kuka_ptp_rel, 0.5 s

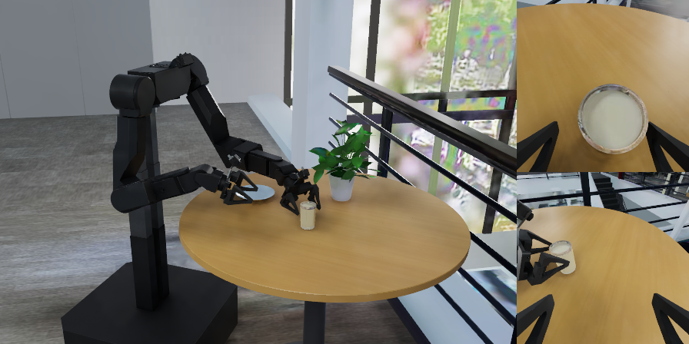R joints 2 7 -7 -113 -13 13 42, 440 -217 156, 93 18 -33, 19 -98 0, 99. L joints 33 4 -29 59 13 -13 -32, 589 -63 61, 66 -53 -53, -62 -78 1, 89. Camera 999 -1660 797, -33 88 -34, 94 35 0

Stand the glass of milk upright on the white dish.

R: GRIP(100.0)
L: PTP_REL {A1 2.53, A2 0.16, A3 -3.60, A4 -4.66, A5 2.26, A6 1.77, A7 3.24}
